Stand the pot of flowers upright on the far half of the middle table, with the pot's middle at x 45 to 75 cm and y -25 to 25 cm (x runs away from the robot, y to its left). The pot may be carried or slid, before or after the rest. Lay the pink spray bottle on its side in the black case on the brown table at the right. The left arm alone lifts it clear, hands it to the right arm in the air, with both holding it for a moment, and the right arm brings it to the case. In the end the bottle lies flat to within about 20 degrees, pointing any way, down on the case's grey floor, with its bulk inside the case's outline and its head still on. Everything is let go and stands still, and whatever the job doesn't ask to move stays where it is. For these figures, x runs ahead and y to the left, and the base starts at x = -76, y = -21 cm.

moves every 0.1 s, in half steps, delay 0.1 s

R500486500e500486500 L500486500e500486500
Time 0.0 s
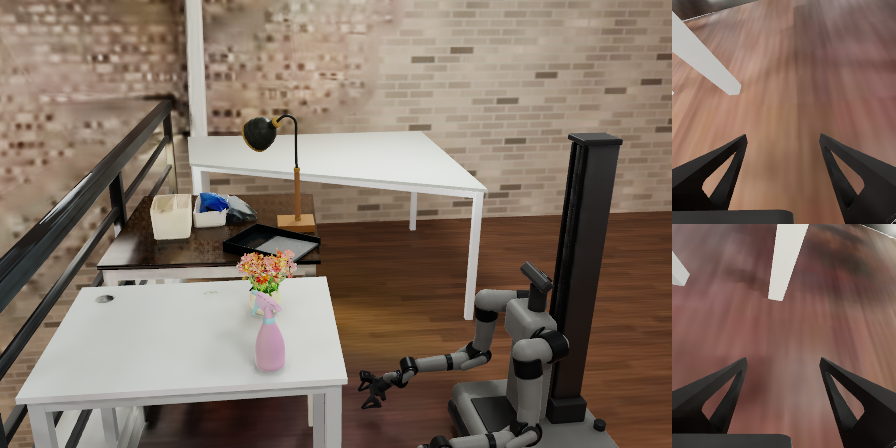C520 R527887781426566507489477597089e644833782 L539882639425563478488519597089e656832664

R498470502e498472500 L498470500e498472500
R496456502e498460500 L498458500e498462500
R496454502e498456500 L498458500e498458502
R500454504e498452500 L498454500e498452502
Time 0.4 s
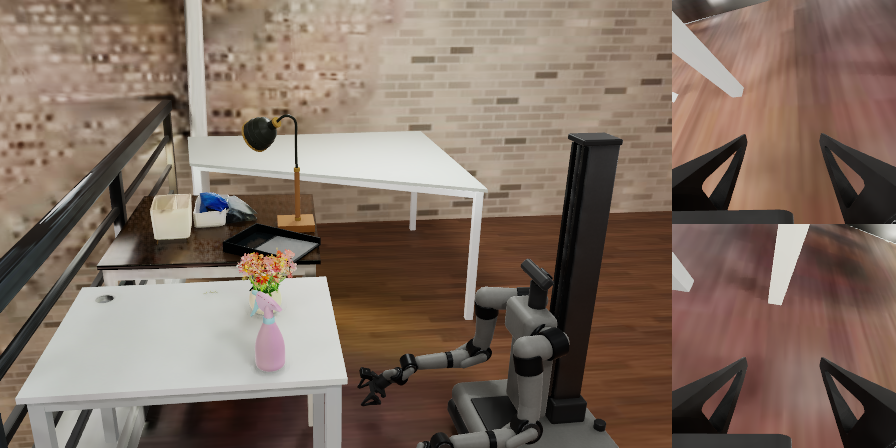C520 R526883781425566507489477597089e644829782 L539877639425563478488520597089e656829664

R498452502e498452500 L498452500e498452502
R496452502e498454500 L500456500e500454502
R498452502e498454500 L500456500e498456502
R498454504e498454500 L498456500e498456502
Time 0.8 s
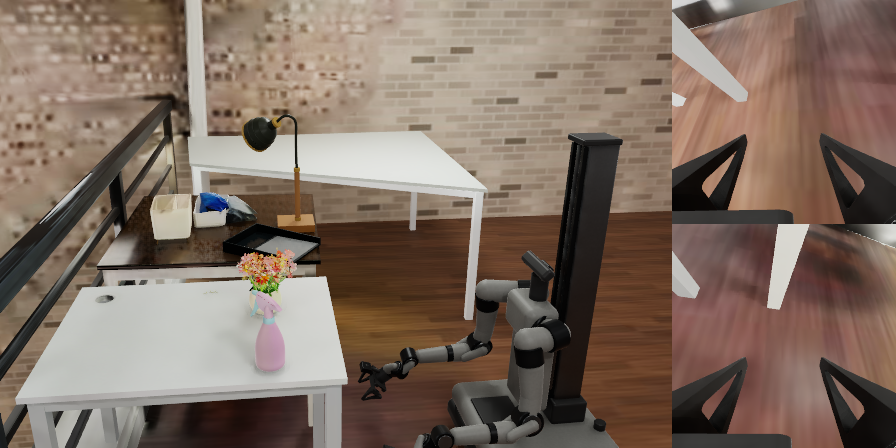C520 R527876781426566507489477597089e644822782 L539870639425563478488520597089e656821664

R498452502e498454500 L498456502e498456502
R498454502e498454500 L498456502e498456502
R498454502e498454500 L498456500e498456502
R498454502e498454500 L500456500e498456502
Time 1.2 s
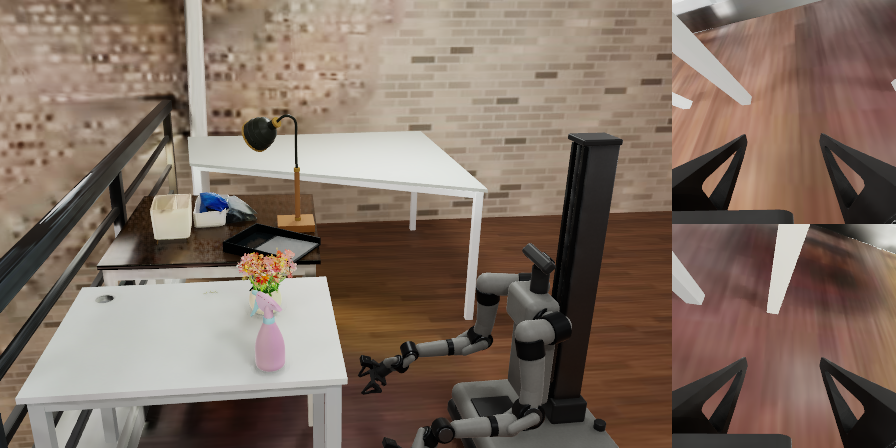C520 R527869781426566507489477597089e644815782 L539863639425563478488520597089e656814664

R496454502e498454500 L498456502e498456502
R496454502e498454500 L498456502e498456502
R498454502e498454500 L498456500e498456502
R498452502e498454500 L500456500e498456502
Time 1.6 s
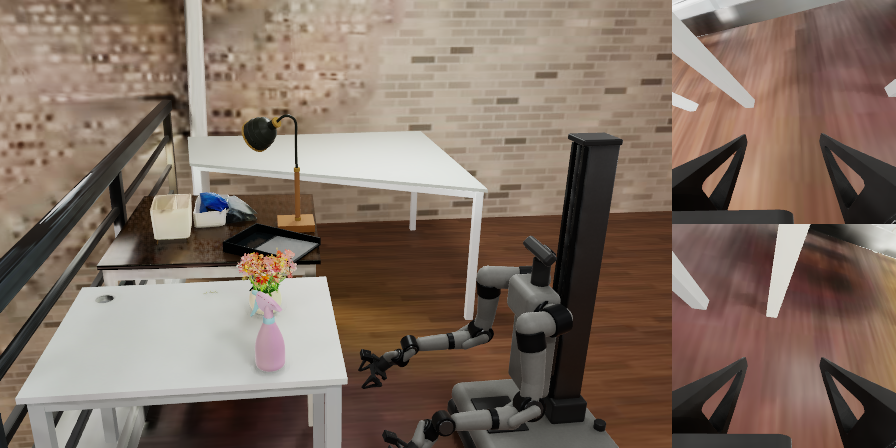C520 R527862782426567507489477597089e644808782 L539856639425563478488520597089e656807664

R496450502e498454500 L500456500e498456502
R496452502e498454500 L498456502e498456502
R496452502e498454500 L498456502e498456502
R496452502e498454500 L498456500e498456502
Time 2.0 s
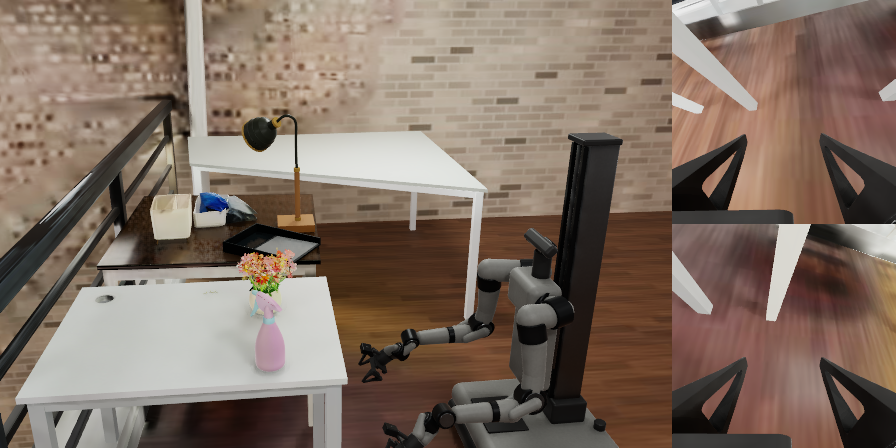C520 R527855782426567507489477597089e644801782 L539849639425563478488520597089e656800664

R496452502e498454500 L498456500e498456502
R496452502e498454500 L498456502e498456502
R496452502e498454500 L498456502e498456502
R496452502e498454500 L500456500e498456502
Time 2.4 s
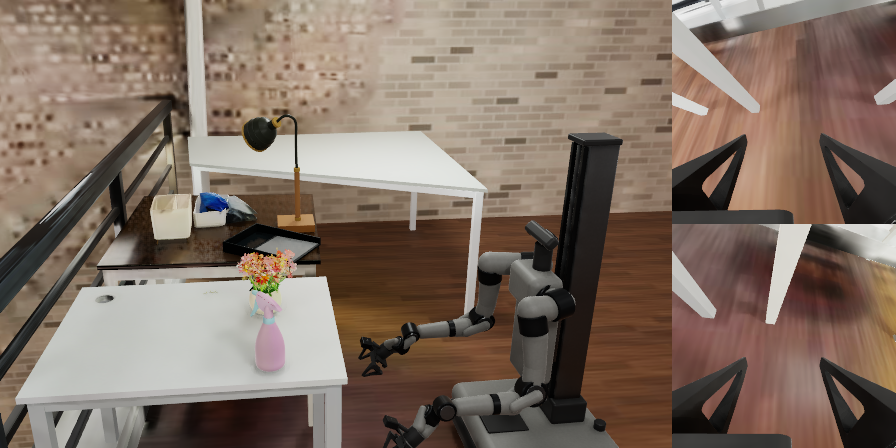C520 R527848782426567507489477597089e644794782 L539842639425563478488520597089e656793664

R498452502e500454500 L500456500e498456502
R500454502e500456500 L498454500e498456502
R500454500e500456500 L498456502e498456502
R498454500e500456500 L498456502e498456502
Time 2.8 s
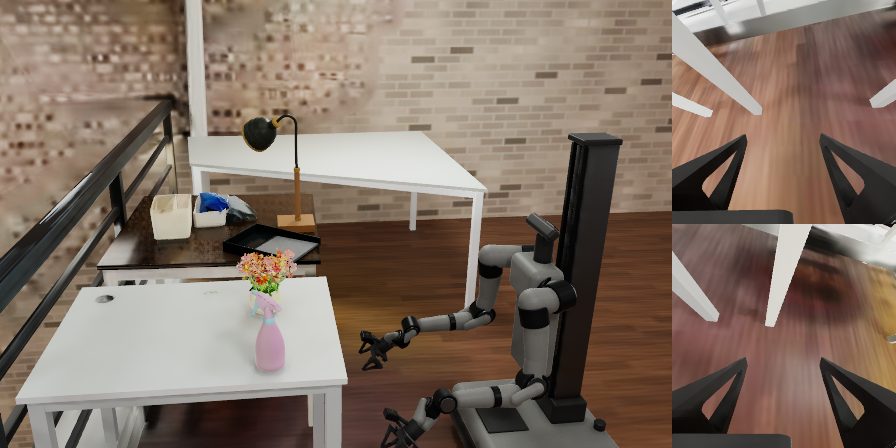C520 R527841782426567507489477597089e644787782 L539835639425563478488520597089e656786664

R498454500e498454500 L498454500e498454502
R498452500e500454500 L498456500e498454502
R500454500e500454500 L500456500e498454502
R500454500e500456500 L500456500e498456502
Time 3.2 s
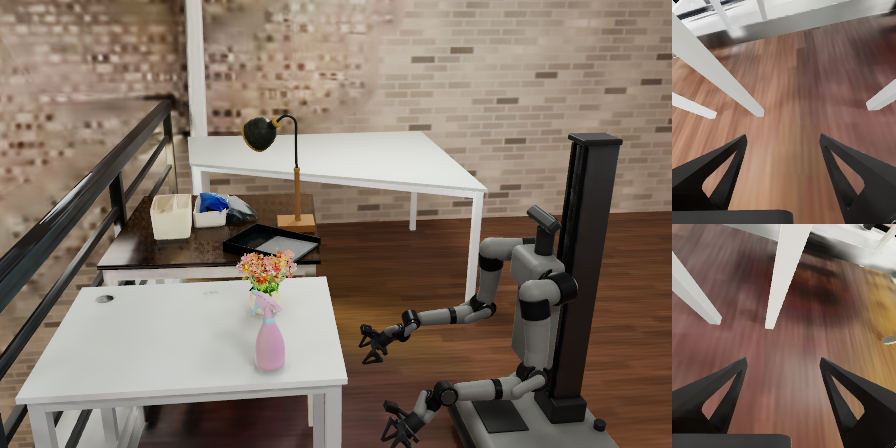C520 R527834782426567507489477597089e644780782 L539828639425563478488520597089e656779664

R498454502e500456500 L498454502e498456502
R498454502e500456500 L498456502e498456502
R500454500e500456500 L498456500e498456502
R500454500e500456500 L498454500e498456502
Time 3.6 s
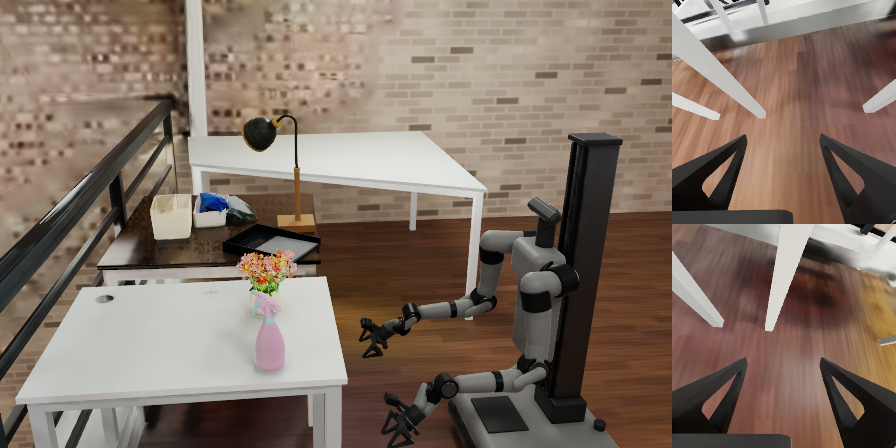C520 R527827782426567507489477597089e644773782 L539821639425563478488520597089e656772664

R498454500e500454500 L498454500e498456502
R498454500e498454500 L498454502e498454502
R500454500e500454500 L498454502e498454502
R500454500e500456500 L498454502e498456502
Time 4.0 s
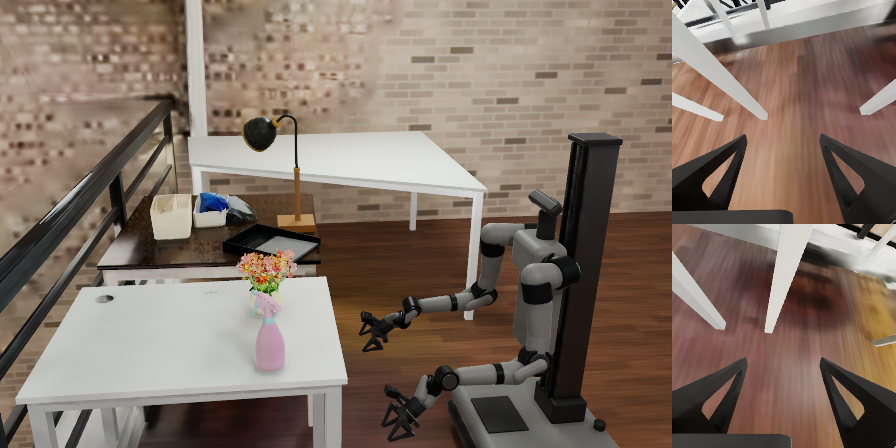C520 R527820782426567507489477597089e644766782 L539814639425563478488520597089e656766664

R500460502e500462500 L498462500e498462502
R498474502e500476500 L498474500e498476502
R498486500e498488500 L498486500e498488502
R498492500e500494500 L498494502e498496502
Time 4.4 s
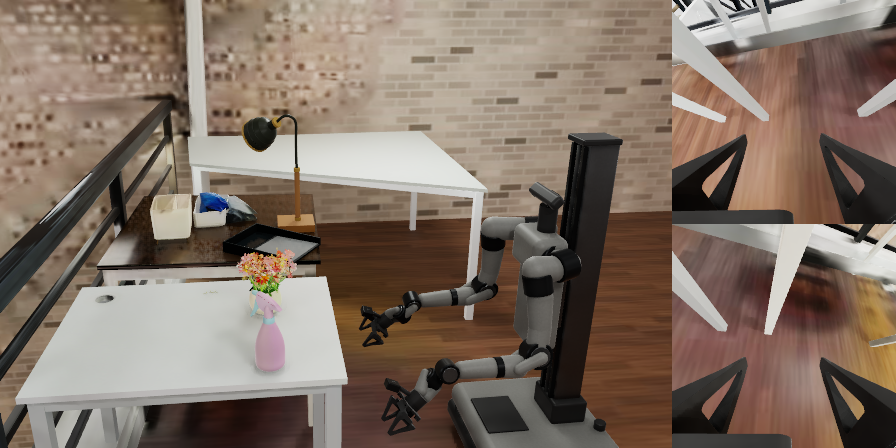C520 R527815782426567507489477597089e644761782 L539809639425563478488520597089e656760664

R500496500e500498500 L498496502e498496502
R500496500e500498500 L498496500e498498502
R498494500
R498496500
hold
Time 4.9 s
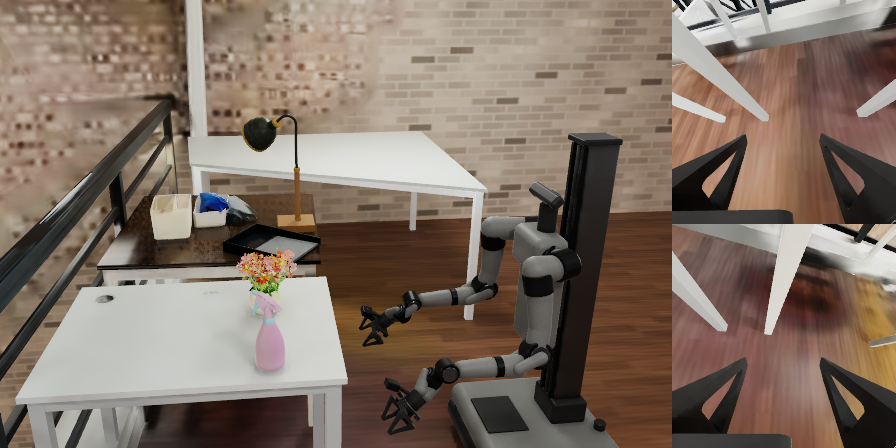C520 R527815782426567507489477597089e644760782 L538809640425563478488519597089e656760664

R500496500
hold
R500484500e500484500 L500484500e500484500
R500470500e500470500 L500470500e500470500
R500458500e500458500 L500460500e500460500
R500456500e500456500 L500456500e500456500
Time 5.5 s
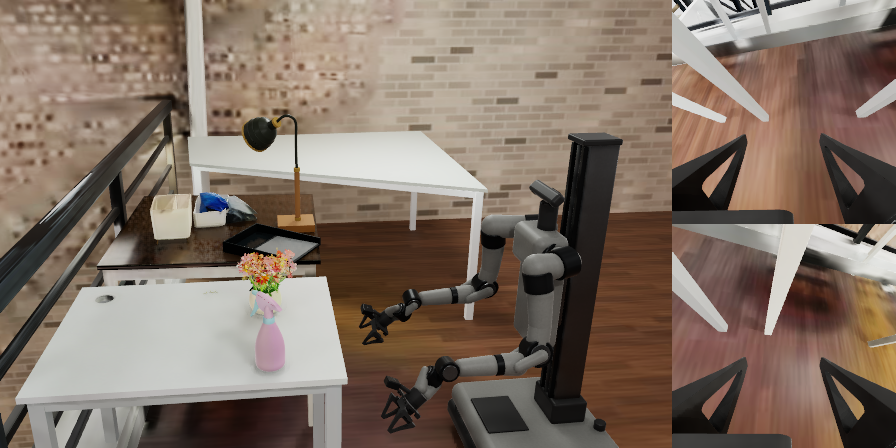C520 R527812782426567507489477597089e644758782 L538806639425563478488519597089e656757664

R500456500e500454500 L500456500e500456500
R500456500e500454500 L500456500e500456500
R500454500e500454500 L500456500e500456500
R500454500e500456500 L500456500e500456500
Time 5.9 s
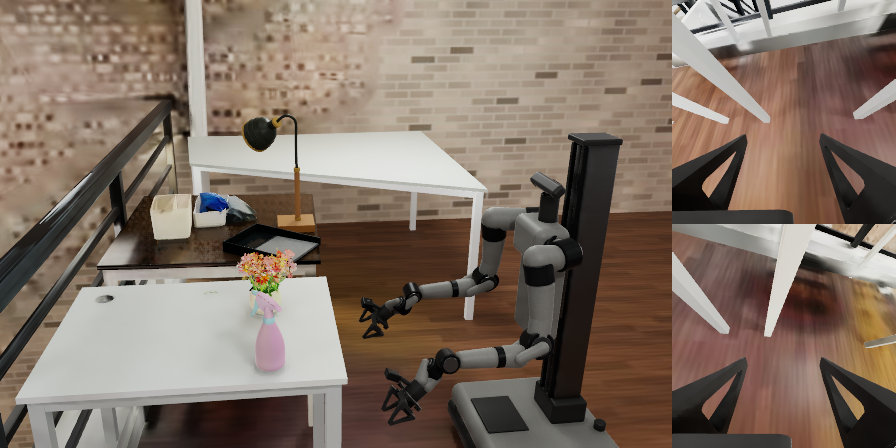C520 R527805782426567507489477597089e644751782 L538799640425563478488519597089e656751664

R500454502e500456500 L500456500e500456500
R500456502e500456500 L500454500e500456500
R500456500e500454500 L500454500e500456500
R500456500e500454500 L500454500e500454500
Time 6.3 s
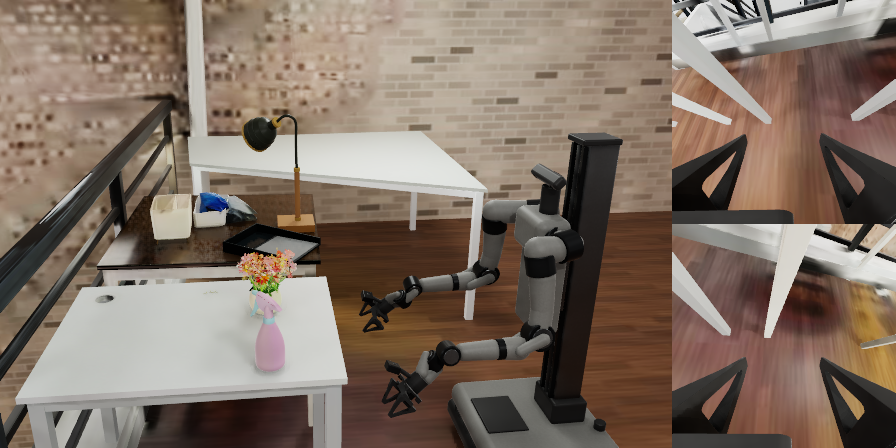C520 R527799782426567507489477597089e644744782 L538792640425563478488519597089e655744664

R500454500e500454500 L500454500e500454500
R500454500e500456500 L500454500e500456500
R500454500e500456500 L500454500e500456500
R500456500e500456500 L500454500e500456500
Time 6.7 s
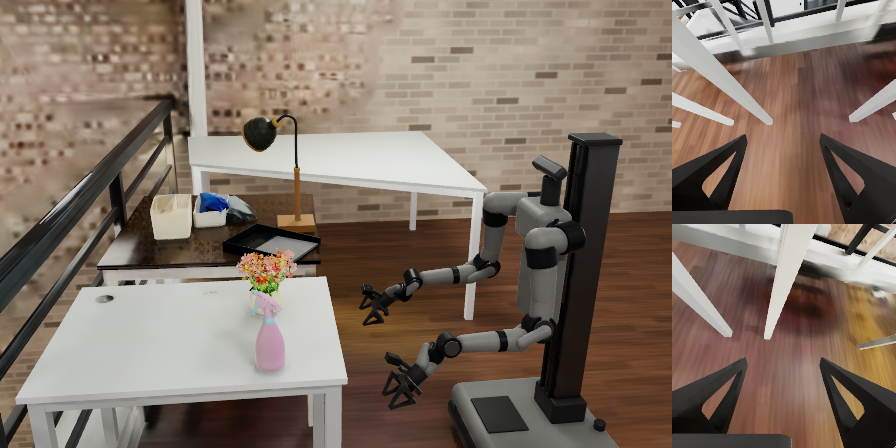C520 R527792782426567507489477597089e644738782 L538786640425563478488519597089e655737664

R500456500e500456500 L498452500e500456500
R500456500e500456500 L498452500e500454500
R500456500e500456500 L500452500e500454500
R500454500e500454500 L500454500e500454500
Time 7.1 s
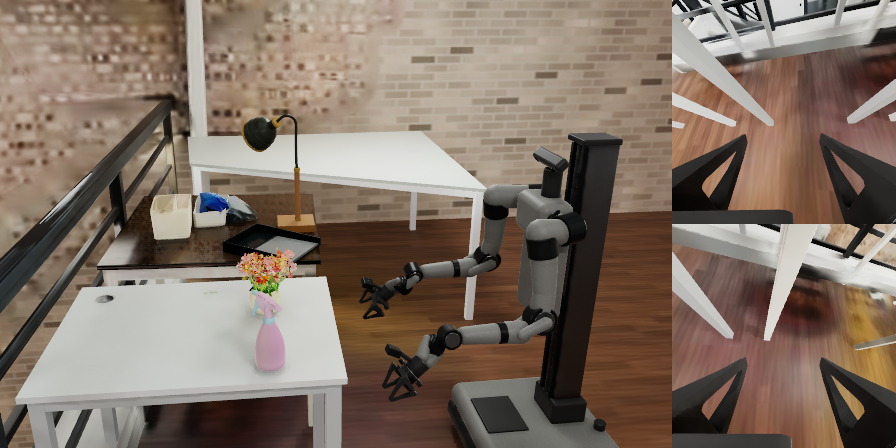C520 R527784782426567507489477597089e644730782 L538778640425563478488519597089e655730664

R500454500e500456500 L498452500e500454500
R500454500e500456500 L500454500e500456500
R500456500e500456500 L500454500e500456500
R500456500e500456500 L500454500e500456500
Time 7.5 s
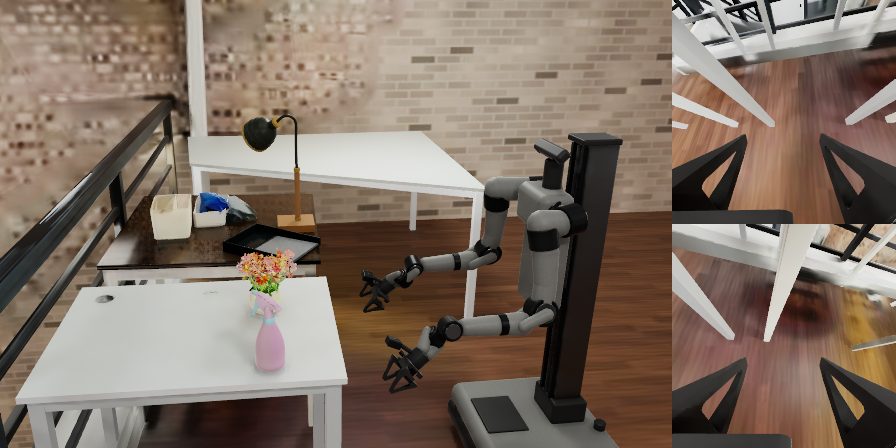C520 R527778782426567507489477597089e644724782 L538772640425563478488519597089e655723664

R500456500e500456500 L498454500e500456500
R500454500e500456500 L498452500e500456500
R500456500e500456500 L500454500e500454500
R500454500e500454500 L500454500e500454500
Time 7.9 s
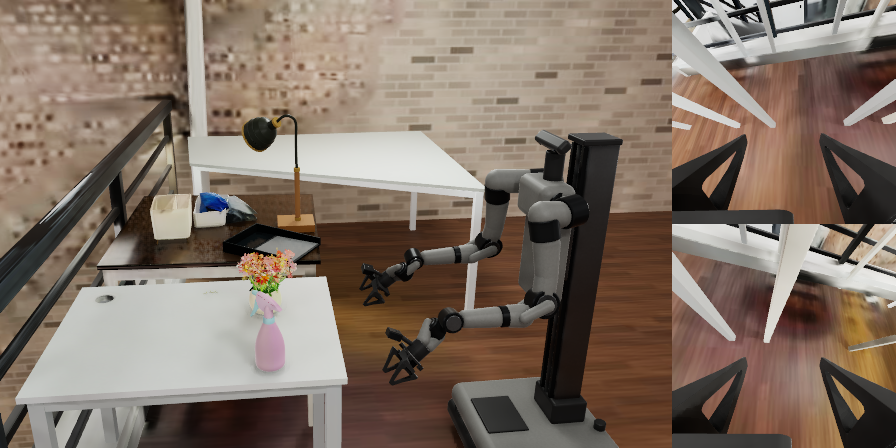C520 R527770782426567507489477597089e644716782 L538764640425563478488519597089e655716664

R500456500e500456500 L500452500e500454500
R500456500e500456500 L500454500e500456500
R500454500e500456500 L498454500e500456500
R500454500e500456500 L498452500e500456500
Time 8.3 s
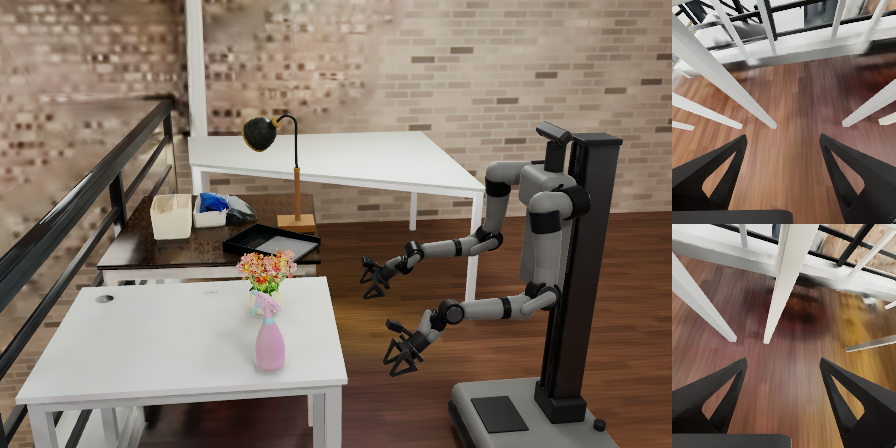C520 R527763782426567507489477597089e644709782 L538757640425563478488519597089e655708664

R500456500e500456500 L500454500e500454500
R500456500e500454500 L500454500e500454500
R500456500e500456500 L500452500e500454498
R500454500e500456500 L500454500e500456498
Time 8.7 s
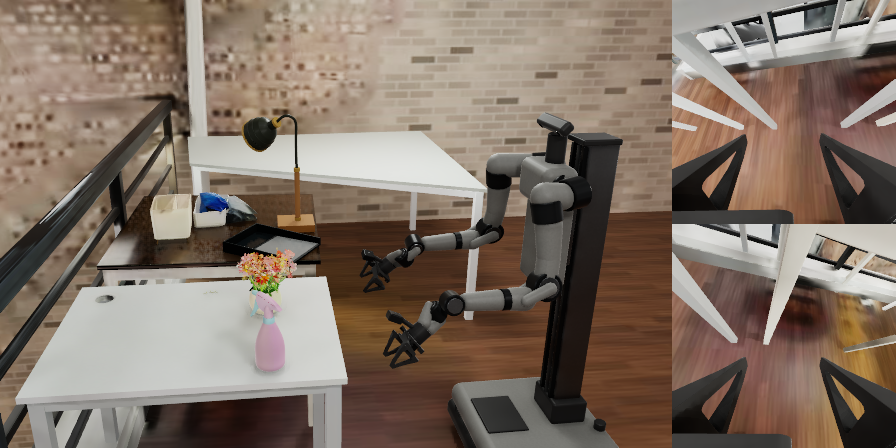C520 R527756782426567507489477597089e644702782 L538750640425563478488519597089e655701664

R500454500e500456500 L500454498e500456500
R500456500e500456500 L500454498e500456500
R500456500e500456500 L500452500e500454498
R500456500e500456500 L500452500e500454500
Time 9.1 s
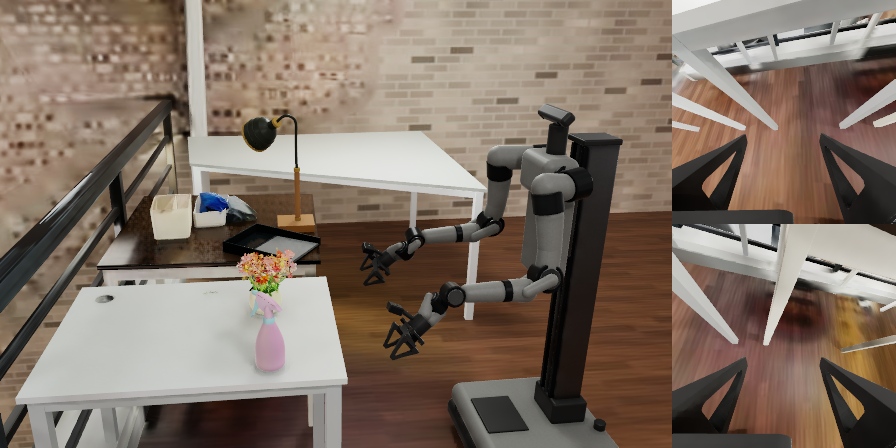C520 R527749782426567507489477597089e644695782 L538743640425563478488519597089e655694664

R500454500e500456500 L498452498e500454500
R500458500e500458500 L500456498e500458498
R500472500e500472500 L500470500e500472500
R500486500e500486500 L500484500e500486500
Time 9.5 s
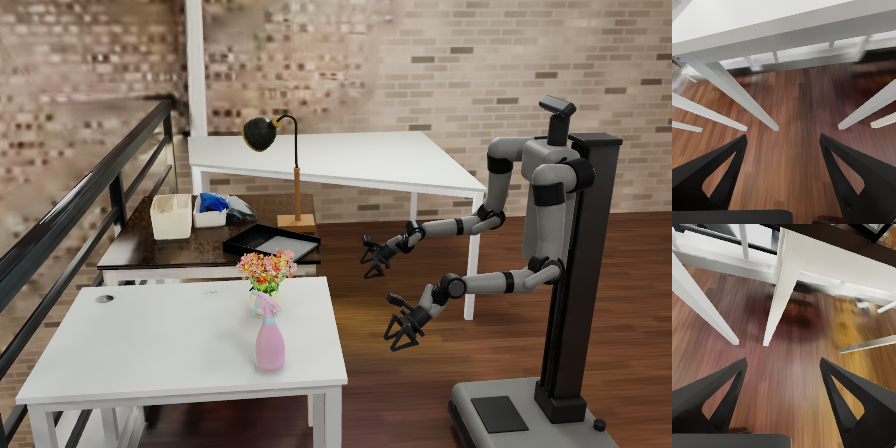C520 R527743782426567507489477597089e644689782 L538737640425563478488519597089e655688664

R500494500e500494500 L498492500e500494498
Re500498500 L498494500e500496498
Re500498500 Le500498500
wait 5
R522486482496492504500 L525486493502504504500
R542476464491484509500 L550474487503506510500
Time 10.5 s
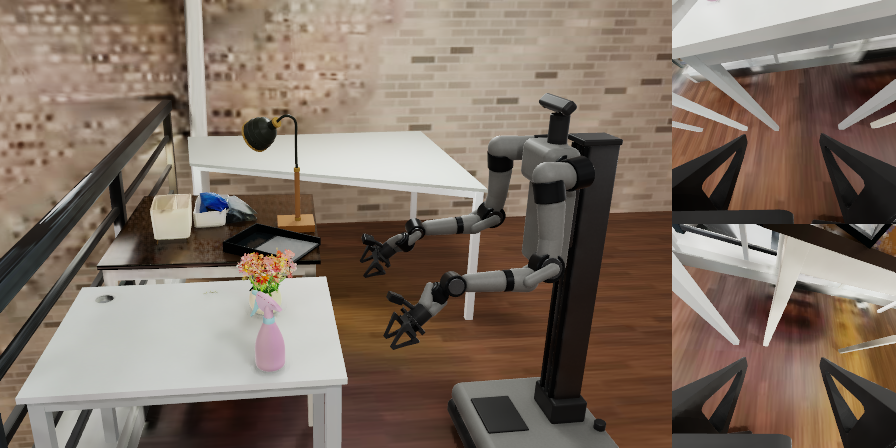C520 R527740781425566506489478597089e645688783 L539735640425562479488519597089e657687664

R559478458489480509500 L569476480505508511500
R569492457489478505500 L574486486505508509500
R563484455489478507500 L568480489505510511500
R557476456489478509500 L566476489507510513500
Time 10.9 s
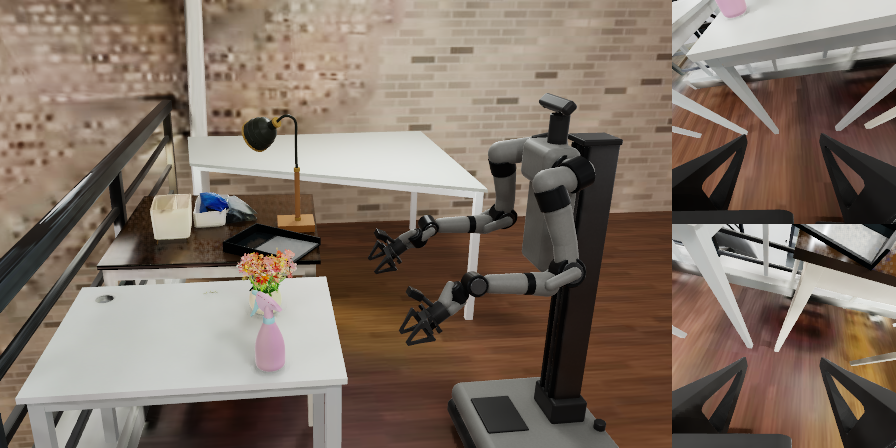C520 R535735774421561494480483596089e656690787 L549730636420557483490516598089e670690661

R559478454489478509500 L566476487507510511500
R561480457489478507500 L567478491505510511500
R561480459489478507500 L565474493505510511500
R559474462489480509500 L567476493507510511500
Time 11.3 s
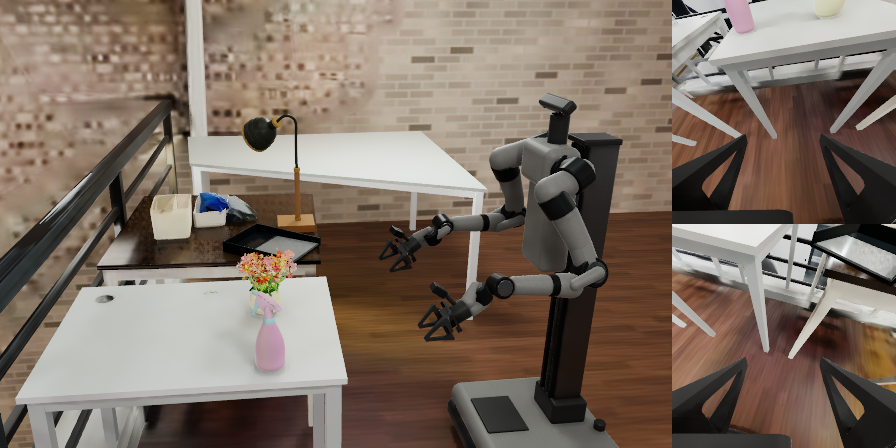C520 R547729763419553474464490593089e669690792 L563723632413549490495512599089e687690660

R559476460489480509500 L565476495507510511500
R559476458489478509500 L565476495507510511500
R559476460489478507500 L565474495507510513500
R559476460489480507500 L563472493505510513500
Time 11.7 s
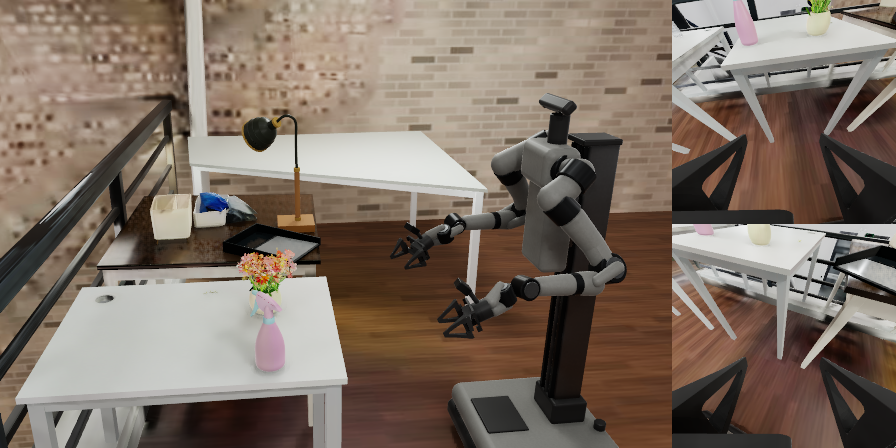C520 R558723754421545459452495587089e680688795 L575717629409541497500508600089e701688662

R559474456489480509500 L563474495505510511500
R559476456489478509500 L563472495507510511500
R559474458489478509500e528472533 L563472493509508513500
R557474458491480509500e524468539 L563472493507508513500
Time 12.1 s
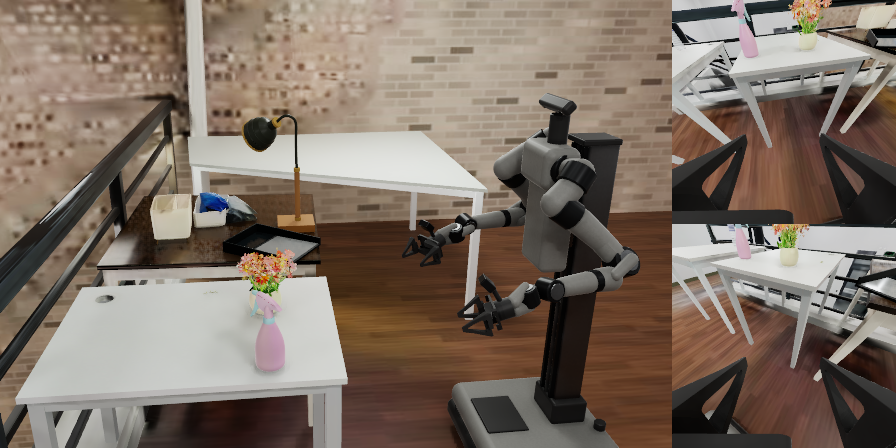C520 R569718745425535444440499580089e688685798 L588712626406533504506506600089e711685666

R559474458491478509500 L563472493507508513500
R555474460489480509500 L559472495507508511500e520498551
R539486472494486503500 L539482496505504507500e505506549
R529488479496490504500e494474536 L531484495503502506500
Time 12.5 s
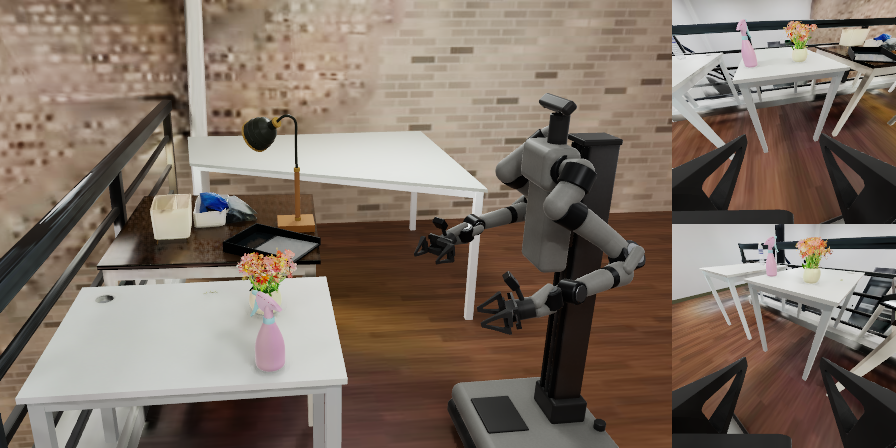C520 R579713738431526433430500572089e692681804 L600707624404526510511502599089e718684673

R529484479495490506500e485470543 L528480497501506508500
R531488479496490504500 L531482495503504506500e496504534
R524488481496490502500 L525490497506504505500e487510541
R522488482496492502500e485478528 L519490494
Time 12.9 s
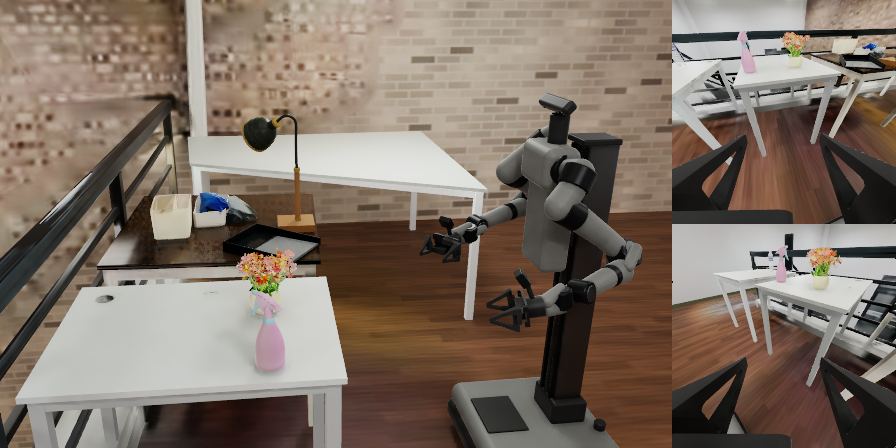C520 R583710735434522428426499567089e691677809 L605704624403521514514501599089e718684679

R520490484496492502500e476472536 L513488493502500504500
R517494488498494502500 L512488497502502504500e481510528
R509490491498496504500 L514490500e474514533
R511492489498496502500e473476529 L511488493502500504500
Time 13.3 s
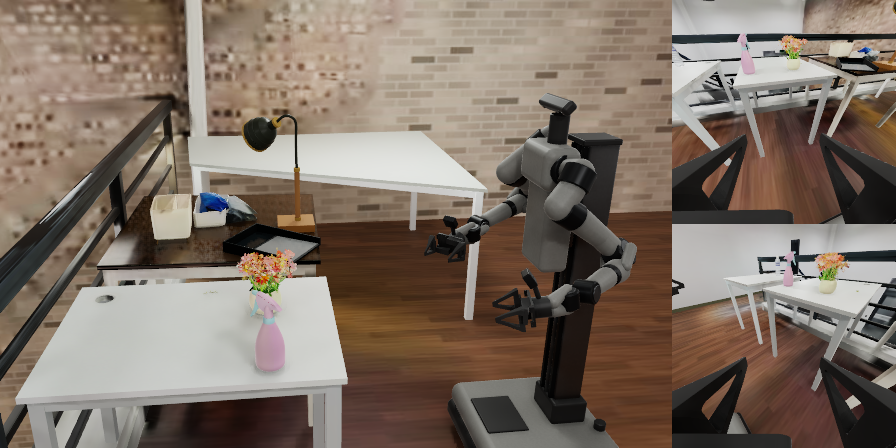C520 R587709732437519425423500564089e689674813 L608703624403520515516501599089e716686683

R513492489498494502500e464470536 L509488495
R506496497 L504492498e484506514
L502494500e484506514
L500494498
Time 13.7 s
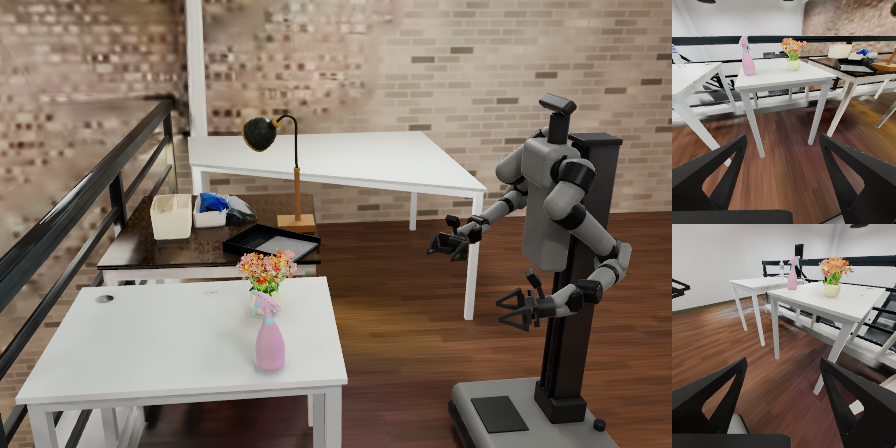C520 R588707730439517423422500562089e685671817 L610702623403519515516500599089e714687687

L500494500
L498496500
hold
L500496502
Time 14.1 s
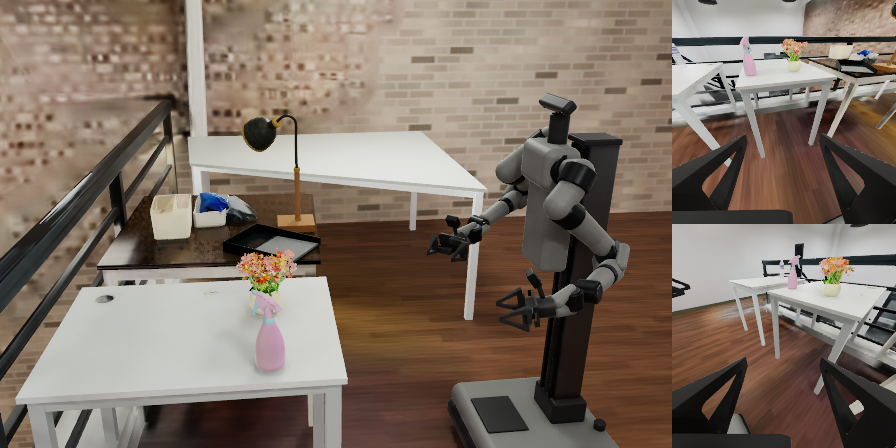C520 R589708730439517423422500562089e684671817 L610701622403518515516501599089e713688688

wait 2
B505501500
B510502500
B514503500
B518503500
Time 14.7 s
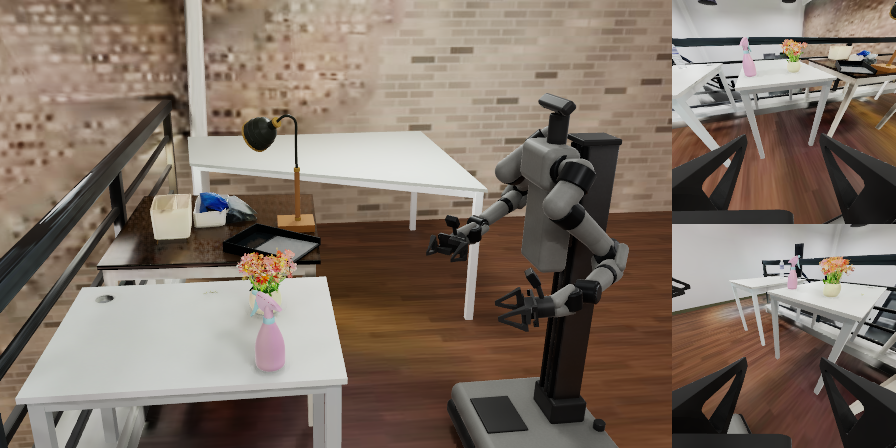C520 R588708730439517423422500562089e683671817 L609701622403518515516500599089e711688688

B518504500
B519504501
B519504500
B519504500
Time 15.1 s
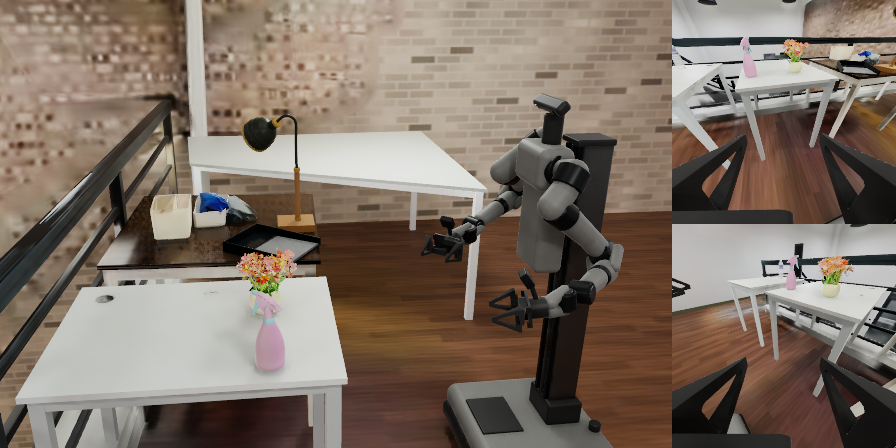C520 R583708729439517423422500562089e679671816 L604701621403518515516500599089e707688686

B519504500
B518504500
B518504500
B518504500
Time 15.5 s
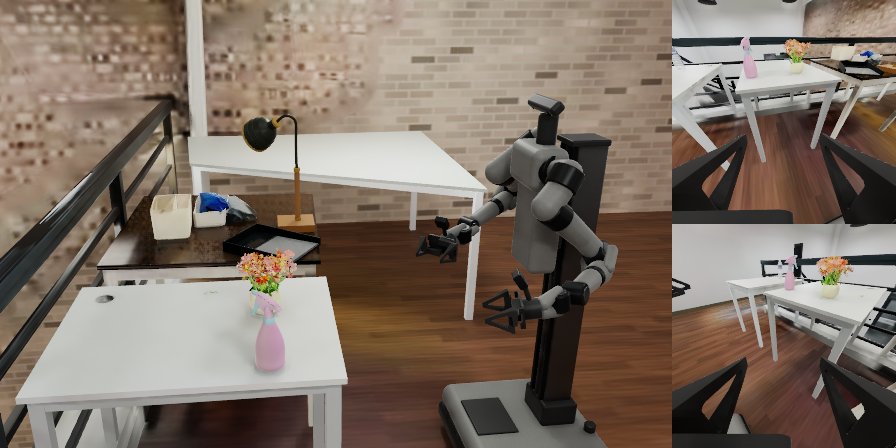C520 R579708728439517423422500562089e675671814 L600701620403518515516500599089e703688685

B519504500
B519504500
B519504500
B519504500
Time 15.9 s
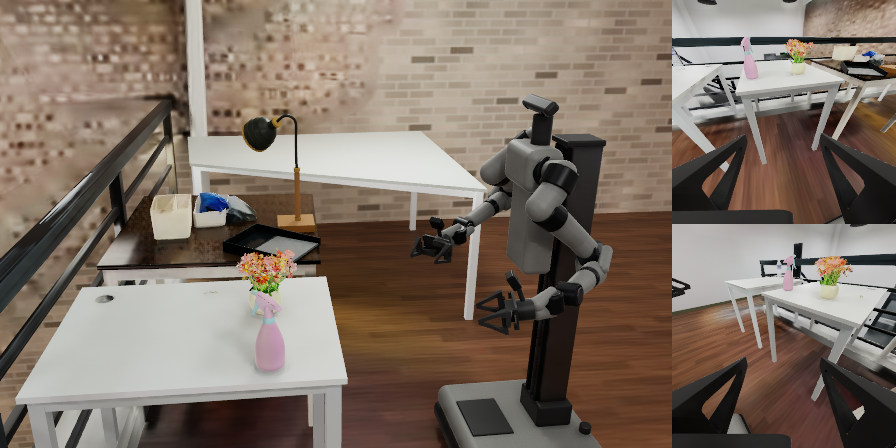C520 R574708726439517423422500562089e669671813 L595701618403518515516500599089e697688684

B519504500
B518504500
B518504500
B518504500
